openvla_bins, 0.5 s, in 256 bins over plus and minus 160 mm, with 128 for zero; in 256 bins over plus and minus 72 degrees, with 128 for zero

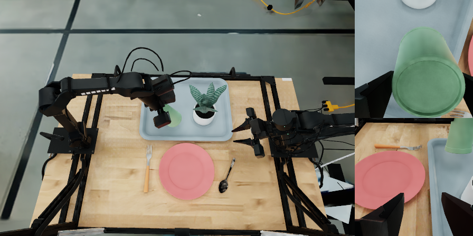R 228 71 780, -87 23 44, -4 -92 40, 37. L -54 -27 846, 36 34 87, 28 85 -44, 62. Camera 925, 0 -40 -91

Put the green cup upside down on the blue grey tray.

127 128 127 128 127 128 123 124 121 182 123 97 136 67
